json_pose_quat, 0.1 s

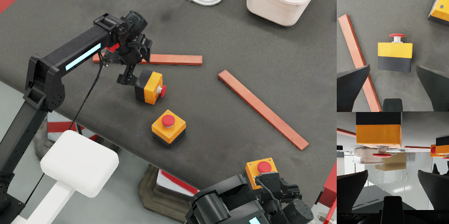R 408 -332 103, 77 56 -30, -60 80 -3, 84. L 556 139 113, 28 -19 -94, -95 -18 -25, 83. Camera -297 -466 1350, 50 30 -81, 52 -86 0
{"right": {"position": [0.408, -0.332, 0.103], "rotation": [0.565, -0.265, 0.762, 0.174], "gripper": 0.084}, "left": {"position": [0.556, 0.139, 0.113], "rotation": [0.019, -0.749, 0.640, -0.172], "gripper": 0.083}}

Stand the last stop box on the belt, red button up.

{"left": {"position": [0.557, 0.137, 0.101], "rotation": [0.019, -0.749, 0.640, -0.173], "gripper": 0.084}}
